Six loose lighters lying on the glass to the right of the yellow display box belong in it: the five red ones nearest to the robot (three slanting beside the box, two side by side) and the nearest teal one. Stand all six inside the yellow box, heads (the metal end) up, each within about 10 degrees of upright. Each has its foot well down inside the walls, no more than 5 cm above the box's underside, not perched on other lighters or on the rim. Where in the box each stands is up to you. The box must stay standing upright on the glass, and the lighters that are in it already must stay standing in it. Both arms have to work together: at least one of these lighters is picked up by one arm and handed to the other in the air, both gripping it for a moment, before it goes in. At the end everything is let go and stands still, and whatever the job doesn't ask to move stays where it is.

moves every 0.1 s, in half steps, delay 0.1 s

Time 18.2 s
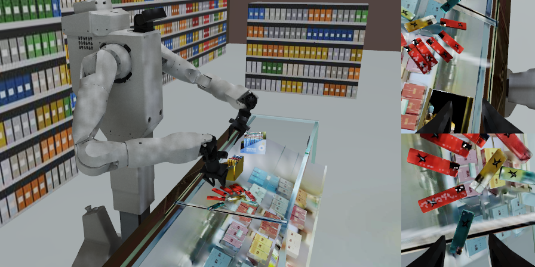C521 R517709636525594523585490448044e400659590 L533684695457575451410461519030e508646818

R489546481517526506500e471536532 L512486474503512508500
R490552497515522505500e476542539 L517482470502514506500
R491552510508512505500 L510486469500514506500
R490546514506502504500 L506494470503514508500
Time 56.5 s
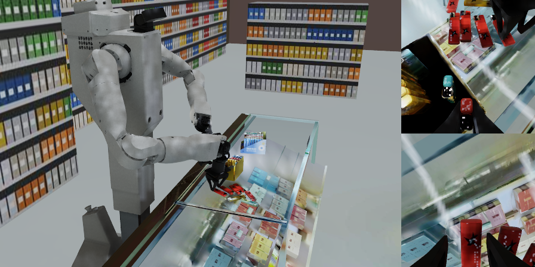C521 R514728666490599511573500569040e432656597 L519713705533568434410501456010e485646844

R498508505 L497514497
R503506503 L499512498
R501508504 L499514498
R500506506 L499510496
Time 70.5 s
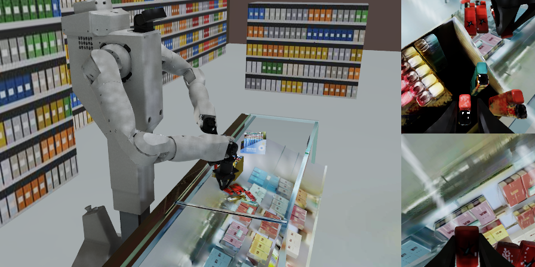C521 R523731672492599511579499561023e442655602 L525717711532568434410500456021e485643846

hold
R497476499 L499486503
R497450499 L498472505
R502444499495494493500 L495450510
R513452489488488485500 L499436520
R515458488482482479500 L506440515500506504510
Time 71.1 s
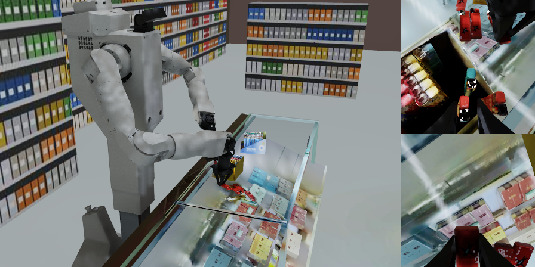C521 R522725674494599510577499564023e442654601 L523711710531568434410499457021e485641847

R506460493479478478500 L510448503495514510510
R503460497478478476500 L519458493495518517506
R504460494478478476500 L523462487494520519500
R506458493478478476500 L530464483494522519500
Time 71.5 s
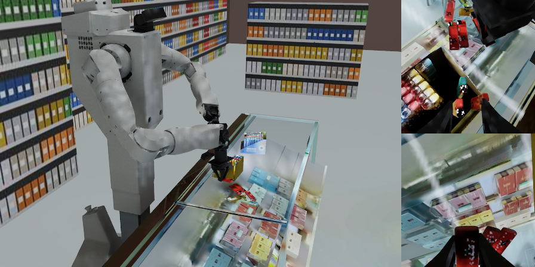C521 R522720674508600496566497575023e443650598 L522701709517568429406489467030e487636849

R507458495478478476500 L528466479492522520500
R504460499478478476500 L528466473492522520500
R502460499478478476500e508476488 L525468465491522521500
R502460499478478476500 L525470463493522522500e533522456
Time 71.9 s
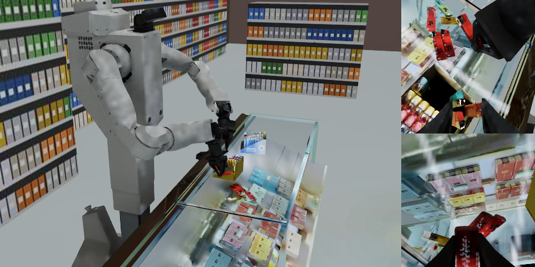C521 R521714675526595484553500585023e444647596 L526696706494565424405473484030e492635845

R503460501478478476500 L527472462493522522500e536524453
R503460503478478474500 L522474462491524521500
R498464505478478476500e487510499 L520478463491524521500
R494466507478478476500e477520500 L524478461493524522500
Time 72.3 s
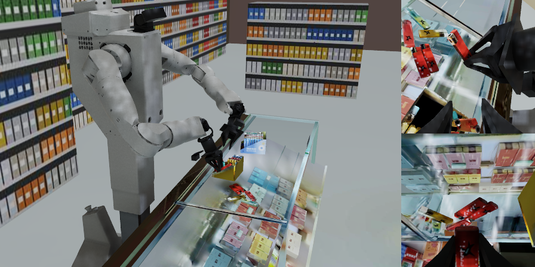C521 R520708676544586476538506592023e444645595 L529691699471557424410457502030e499638837

R488472509479478478500 L523480459493522522500
R482482509484482485500 L521480454492522520500
R491480505489488487500e475522503 L516482456492522520500
R506478498492496490500e470530507 L512490470496514512500
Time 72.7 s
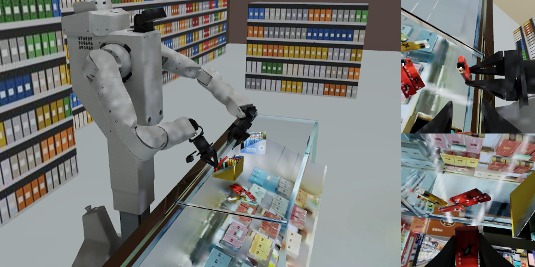C521 R517705679559576474526513596023e441647595 L532687692450547428420444519030e507641825

R500490496496500495500 L507492472496510508500
R491504499 L500496477496510508500
R501492497497498499500 L502504478498508507500
R508488493e480518503 L499498479498506505500
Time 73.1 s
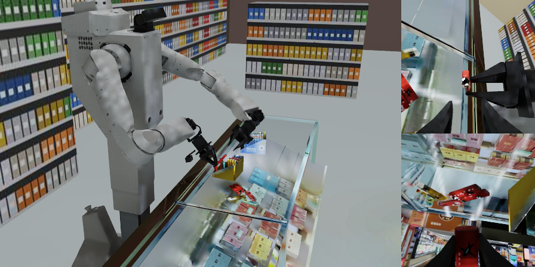C521 R516704679561575473524514596023e438652596 L533687687441542431425439526030e511643817

R508488493e477522506 L494496485
R502496493 L494502489
R494504496 L495506491
R506490493 L492506490e507496495
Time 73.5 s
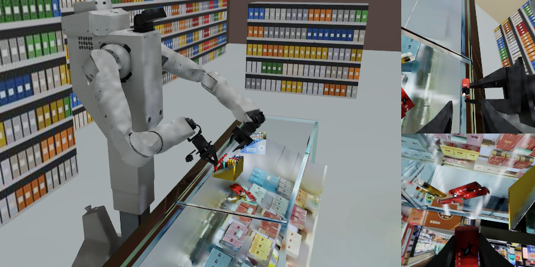C521 R516704679561574473524515596023e435654597 L532687684439540432427438529030e512644814

R511486494498500494500e485514506 L492506490e507494495
R506494498e485514506 L496502495
R494506502 L505492496
R492508503 L504492499
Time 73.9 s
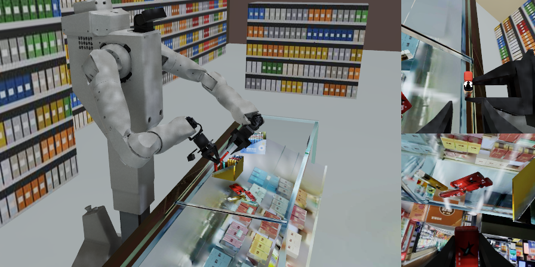C521 R518701678563572472524515596023e434655597 L530689683439541432427437528030e512644813

R502496499 L504494499
R504494499 L502496499
R504496499
hold
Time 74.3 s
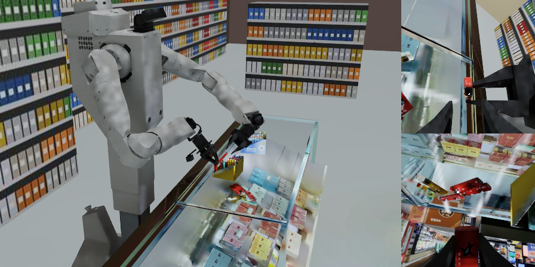C521 R517702679563573473524515596023e434655597 L530689683439541432427438529030e513643813

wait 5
L491506493
L481512484
L475516477
L469518473
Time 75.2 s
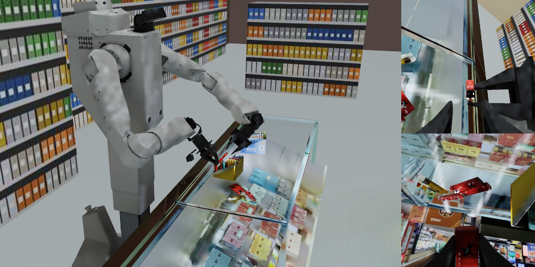C521 R517702679563573473524515596023e434655597 L530689681440541432426439528030e513644812

L469518475
Re491510503 L472516476499500503500
Re491510505 L480510486499500503470
R496504501 L486508492499500503470
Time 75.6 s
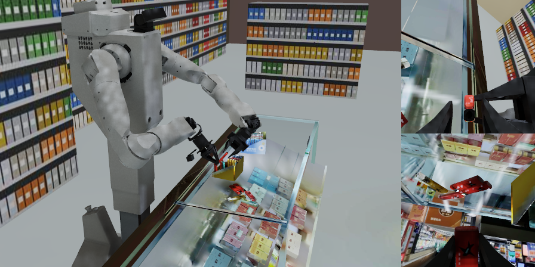C521 R518701678563572472524515596023e433656598 L525691677440540431426439528023e512646810

R496504501 L493506498500500500483
L496504500500500500491
L497502497500500500491
L497502497500500500491
R500500500500500500515 L497502497
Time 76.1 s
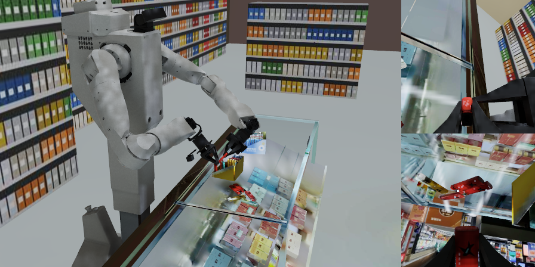C521 R518701678563572472524515596023e433656598 L524692677440540431427438528010e512647810

R498500501500500500515 L497502499
R498500501500500500511
hold
R489486506 Le506490500
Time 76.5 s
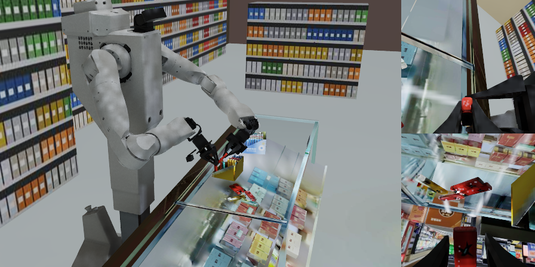C521 R517702678563573472524515596037e432657598 L524692676440540431426438528010e512647810

R478474510 Le508490499
R477476496507506506500 L507494502
R480484475512514510500 L519484499
R499494458516522513500 L523482521504492492491
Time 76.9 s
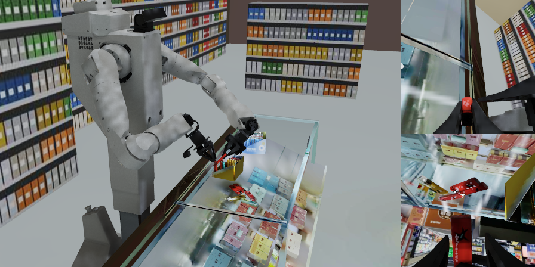C521 R514698680560575474525513596037e432656597 L523692676439539431427438529010e512646811

R512506457517526517500 L525482544506486487491
R523516470520528518500 L520488572508478480491
R530518478520528518500 L519498587511472477491
R531522486520526518500 L502508593513472478491
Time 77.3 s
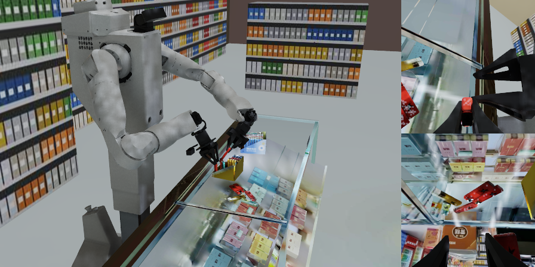C521 R516699672546585475541505591037e431655596 L529687682453548426417448519010e510642819

R533520492521526518500 L495510591513472478491
R534520494521526518500e529494510 L494510588511472477491
R534522494522526520500e533490509 L493508586511474477491
R538518492520526518500 L493512586511474477491
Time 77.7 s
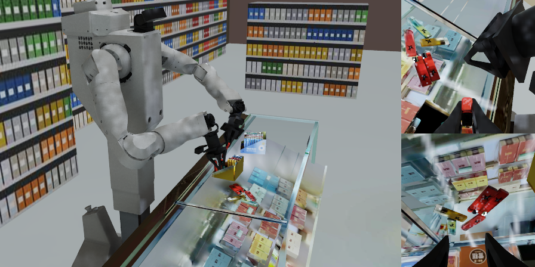C521 R521704670529594481556499583037e434656599 L529688698478560423407463497010e500635838

R542514493519528516500 L493514584509472478491
R537520497519526516500 L493516584509472478491
R532526501521526518500e530492512 L491522584511472479491
R530530500522526520500e531488510 L491530580511472479491
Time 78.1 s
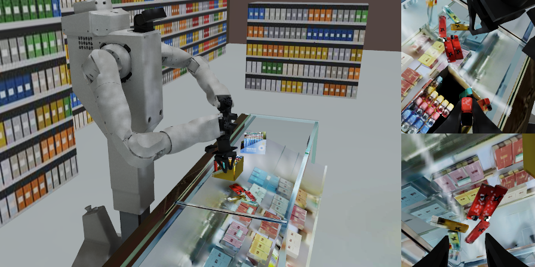C521 R528708669514599491570496571037e439656602 L530690712505566425405481477010e490627851

R535524496520526518500 L491538574511472477491
R530506495510518509500 L489532547508484488491
R522510502511514507500 L490540519504490494491
R514518508512514510500e517492505 L503542501504490492491
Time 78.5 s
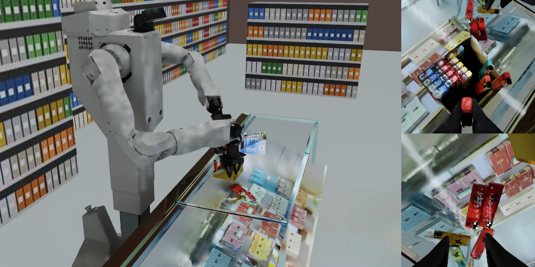C521 R533712667503600501580497559037e444655604 L529696724525569432408495462010e483622858

R516522503513518512500e518490504 L504546494503490490491e491542488
R513508495507512506500 L490536495e491532493
R519506499505510502500 L489530498
R513514501507510506500 L494524500
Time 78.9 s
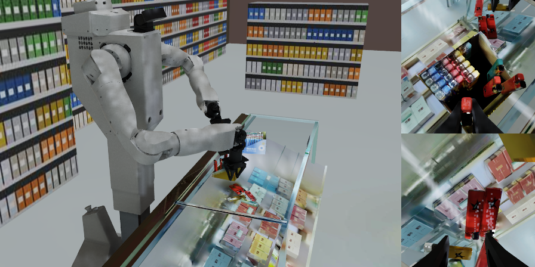C521 R535716668497600508585499552037e446655605 L530701723531568433410500457010e483627857

R510520505509510507500e512494504 L502516499
R508514504508508504500e510490498 L501512497
R506512498 L499510496
R508508497 L497510499
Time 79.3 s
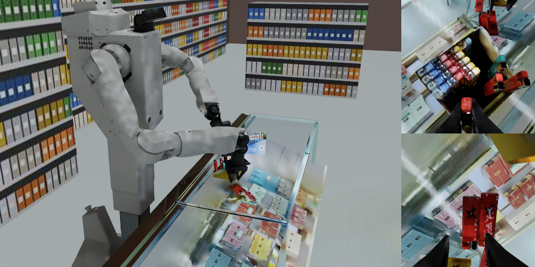C521 R536719669493599513588500548037e447654606 L530704723532568434410500457010e483629856

R504512499 L497508499
R502514499 L498508501
R504508500e508492499 L498506501
R501506502e508492497 L496506501
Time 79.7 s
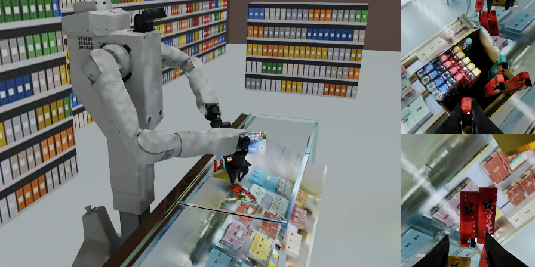C521 R537721668494599513588499547037e447654606 L531704723532568434410500457010e483629856

L496506500
R508494497 L496504500
R508494499
R506496500
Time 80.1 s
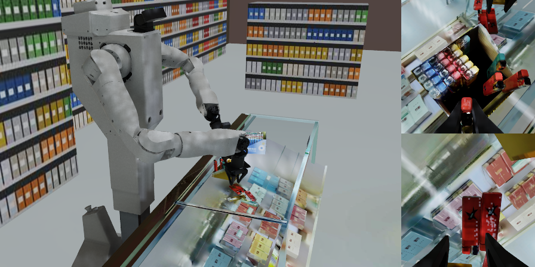C521 R536722668493599513588500547037e448654605 L530705723531568434410500457010e483630855

R504498499
hold
hold
hold
R501512504500500500463
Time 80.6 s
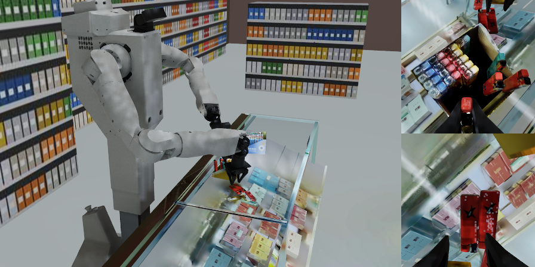C521 R536722668494599513588499547037e448654605 L530705723531568434410500457010e483630855

R505524507500502500463
R501530508500502500477
R497528510
R492526507
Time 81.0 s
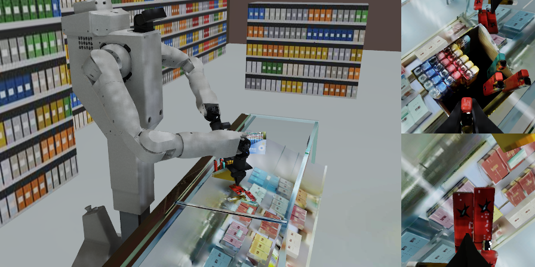C521 R538724668495599513589498545000e448654607 L530705723531568434410500457010e483630855

R495524504
R497520503
R497518503
R485514499
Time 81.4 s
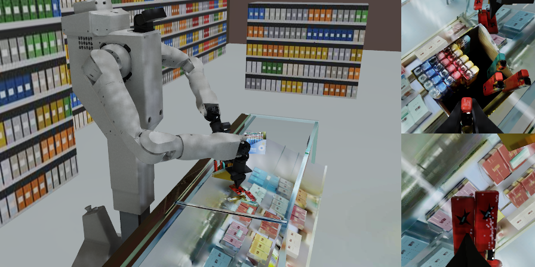C521 R538728668495599513589498545000e448656607 L530705723531568434410500457010e483630855

R475510494
R467510491
R462510484
R463510482
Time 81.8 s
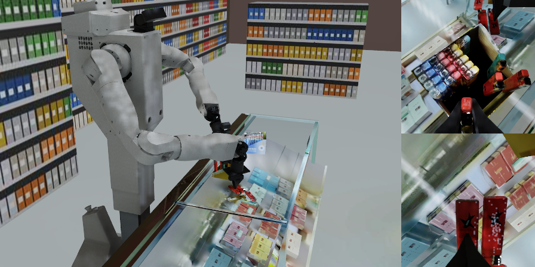C521 R535728668496599514589497546000e446656606 L530705723531568434410500457010e483630855

R463510482
R474498486
R485486493
R492474503499500503540
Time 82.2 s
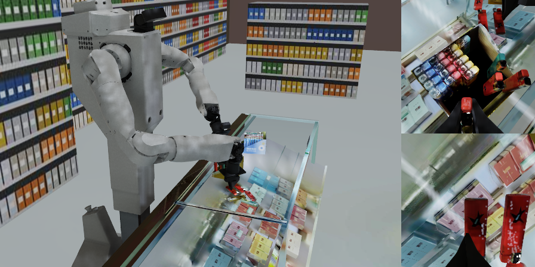C521 R531728665495599514589498546000e442655603 L530705723531568434410500457010e483630855

R496470512499500503540
R499470520500500500535
R501472525500500500514
R499484520
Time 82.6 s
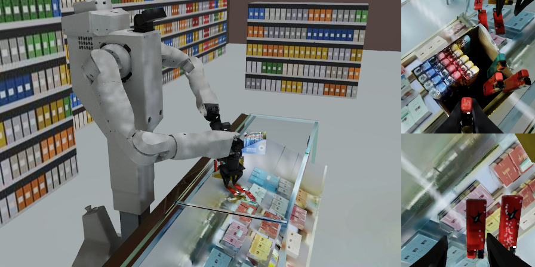C521 R530723667495599513589499545041e443654602 L530705723531568434410500457010e483630855

R499494513
R498500505e506492498
R496502501
hold
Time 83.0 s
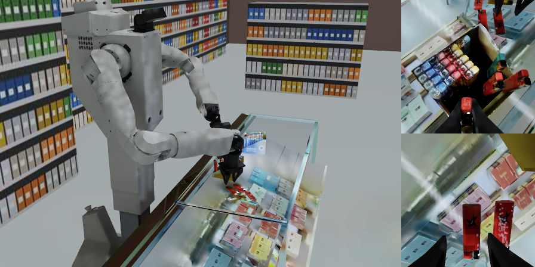C521 R530722669494599513589499545042e444654602 L530705723531568434410500457010e483630855

hold
hold
R502512506 L507510491500498500491
R506524511 L512518481
R502532512 L513526476
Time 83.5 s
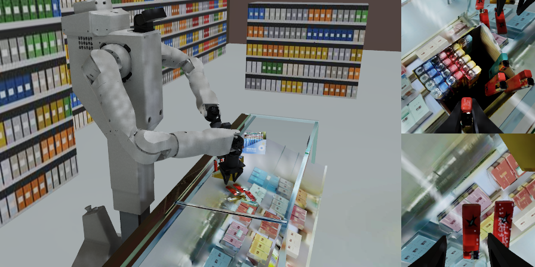C521 R531722669494599513589499545042e444654603 L531706722532568434410500456010e483630855

R495534517 L504528477498498501491
R492526512 L502520489
R496520506 L500518494
R499516503 L499518496
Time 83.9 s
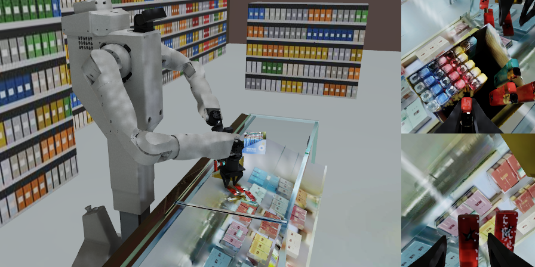C521 R530727671494599513590500545042e445655605 L533710719533568435411500455010e484635852

R501514502 L497520497
R500510504 L495518498
R498512505 L497514497
R498514505 L497516497
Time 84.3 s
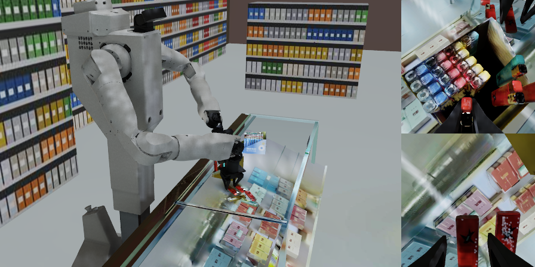C521 R531729671494599513590499544042e445656605 L533713719534568435411500454010e484636851

R497514503 L494512496500502500514
R497512503 L492506496501502502513
R497508503500496500476 L494500496501502502511
R498506505500496500476
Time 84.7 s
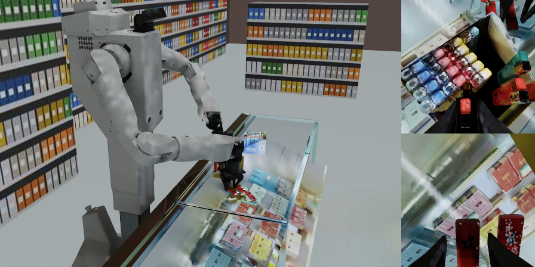C521 R531731671494599513589499545037e445656606 L533715719534568435411501455020e484637850

R498506505500498500487
R500506504
R499506503
R499506503
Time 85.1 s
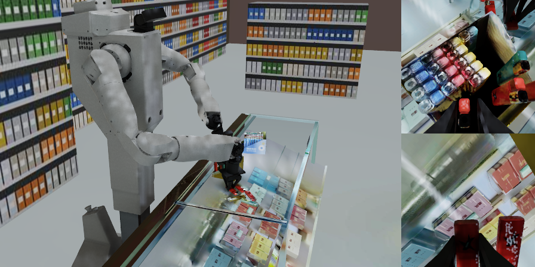C521 R531731671494599513589499545023e445656606 L533715719533568435411500455021e484637850

R499504503500500500506
R499504503
R499506503
R499504503
R499504503
R499504503
R499478503 L500486504
R499450503 L498474507
R498444501494492496500 L498450511
R504450492490486489500 L502436523
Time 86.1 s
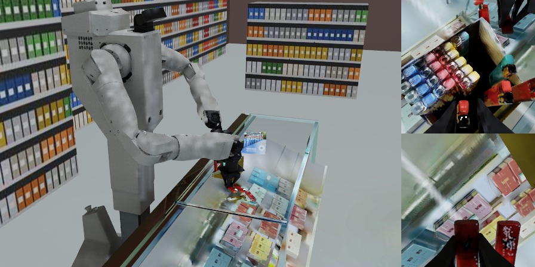C521 R530727673494599513588499547023e445656605 L531712718531568434410499456021e484636851

R507458489483480483500 L507438514501498497510
R495464493479476484500 L511450502501498497510
R492464496479474482500 L510462488501498497506
R494462500480474482500 L508464476
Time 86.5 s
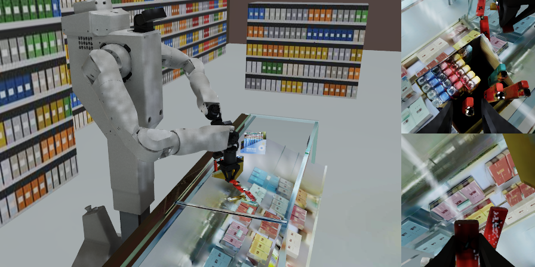C521 R530720672504600501580496559023e446651602 L531702720532569435410500456029e484631854

R497460497480476480500 L509464467496508506500
R496462495478476480500 L507468461492514514500
R491464499479474482500e510466481 L514470463492520518500
R488464502479474482500e510468481 L518474463493524522500
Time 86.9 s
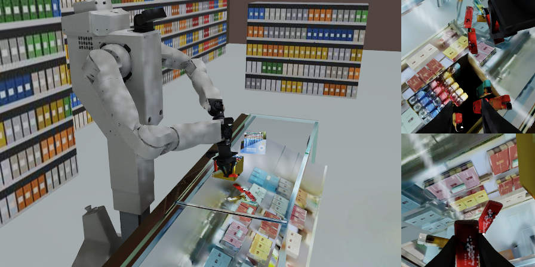C521 R529715673519598488568496573023e447647599 L531696713522568431407492463030e487632851

R491462499478476480500 L520474461491526522500
R492462501478476480500 L521474458489526523500e530524461
R486466503479474482500 L519478459489526523500e533526456
R482470504479474482500 L516484458491524522500
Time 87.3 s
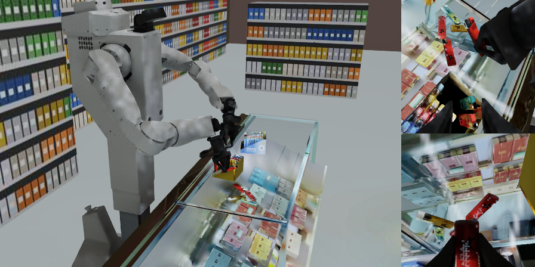C521 R527709675534591479553500585023e448643597 L533691706495565424405473483030e494634845

R482470504478476480500e480510492 L509488456492526524500
R484470504478476480500e475520494 L515480454491526522500
R475480507481476484500 L517482453491526522500
R469488507480476486500 L512486453491526522500
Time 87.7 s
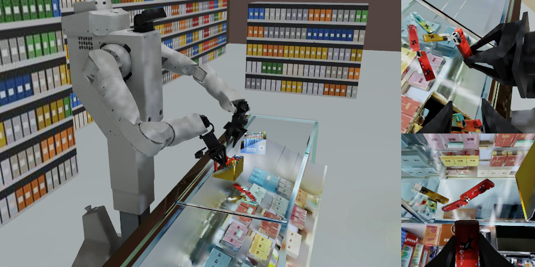C521 R524703676552581474537507593023e446644596 L533688698469557424411455503030e501639835

R478482504483482487500e471522496 L510490452489526523500
R488478502487488488500e464532501 L506490453491526522500
R489488500495494493500 L507494468494516513500
R480506499 L504496471496510506500
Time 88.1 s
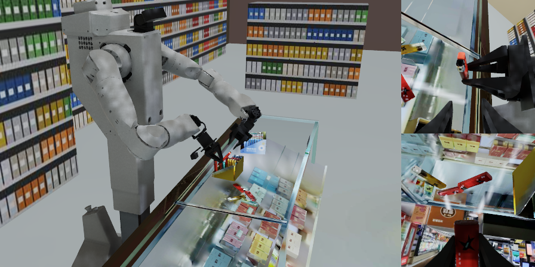C521 R521700678563573473526514596023e442647596 L533687690447546429422442521030e509642822

R492500495498500501500e475522503 L497498475496510508500
R500490494e474526505 L501508478496508508500
R494498496 L499502479498506505500
R486510497 L496502482
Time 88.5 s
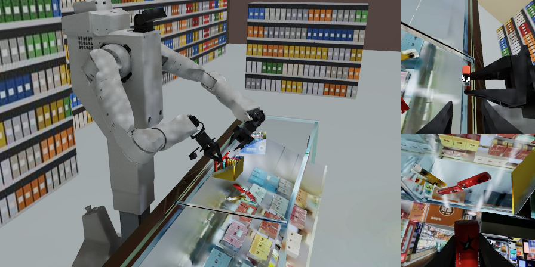C521 R520699679563572473525514596023e439651596 L533687686440541431427438527030e511643816

R496500495498500501500 L496504489
R500494494e486514503 L495508491e507494495
R502494495e482516504 L492510490e505494496
R499500496 L495506491
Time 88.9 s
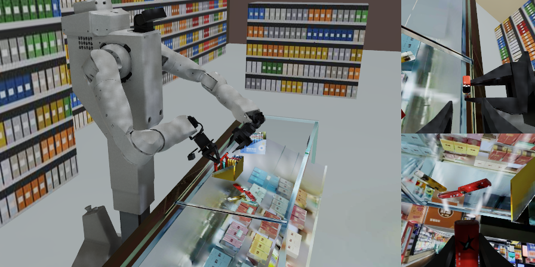C521 R520700678563573473524515596023e437652596 L531688684439541432427437528030e512644813

R492508501 L502498493
L502496495
R502496499 L504496499
L504498499
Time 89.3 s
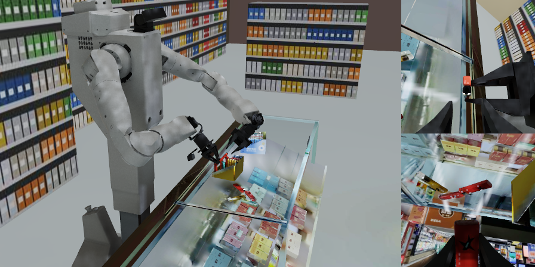C521 R519701678562573473524515596023e436653597 L530689683439541433427437528030e513644813

hold
hold
hold
L493504492
L485510482
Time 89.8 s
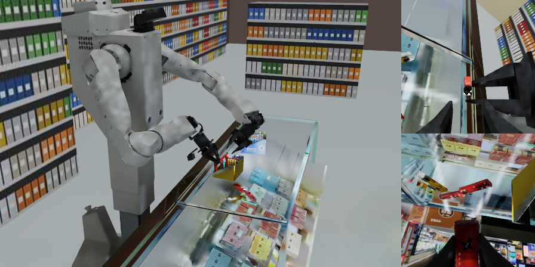C521 R519700678562573473524515596023e436654597 L530689683439541432427438528030e513644813

L476514475
L471516472
L469516475
Re491512505 L473516480
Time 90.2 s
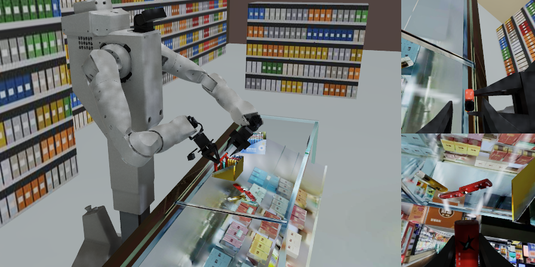C521 R519700678563573473524515596023e435654597 L528690678440541432426439528030e513645810

Re489512506 L481512488499502503470
R496504501 L488510496501502502470
R496506501 L493508498500500500483
L496506501500500500491
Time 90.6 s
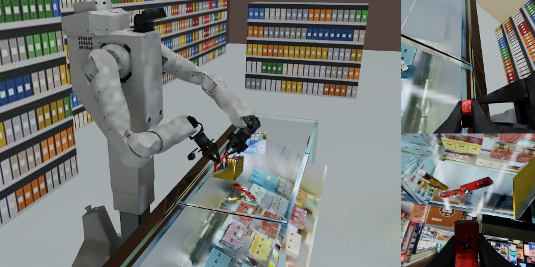C521 R519700678563573472525515596023e434655597 L525691676439540432427438529010e512647809

L496506501500500500491
L496506501500500500491
R500500500500500500523 L496506501e506492500
R500500500500500500523 L498504501e507490502
R500498500499500498515
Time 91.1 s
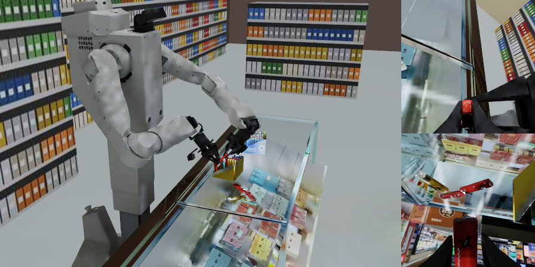C521 R519700678563573472524515596037e434655597 L524693676439540432427438529010e512647809

L506492500
R489486506 L504496499
R478474510 L498502501
R482478509 L503498501
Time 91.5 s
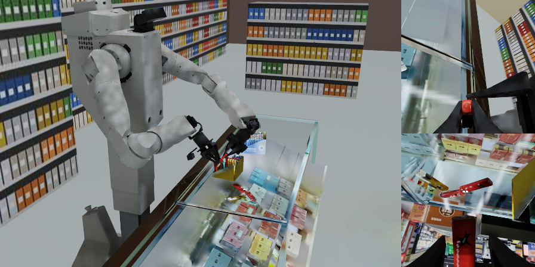C521 R518699679563572472524516596045e434655597 L524692675439540432427439529010e513646809

R494492502 L509490501
L517482522504492494491
R500500496 L520480544506484487491
R496496484507508506500 L514486572508478480491
